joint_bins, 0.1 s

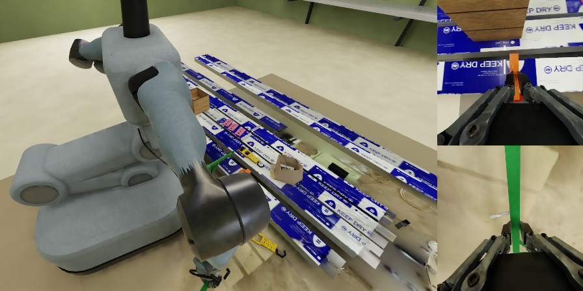R joints -46 3 -74 97 63 -15 7, -23 -515 72, -14 -7 -99, 50 -87 -1, 18. L joints 128 -48 -52 -102 -55 17 -2, 169 519 131, 50 11 -86, 22 -98 0, 9. Camera -43 -671 973, 29 64 -71, 91 -41 0

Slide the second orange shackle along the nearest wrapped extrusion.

128 128 128 128 128 128 128 2 128 128 128 127 128 129 127 0
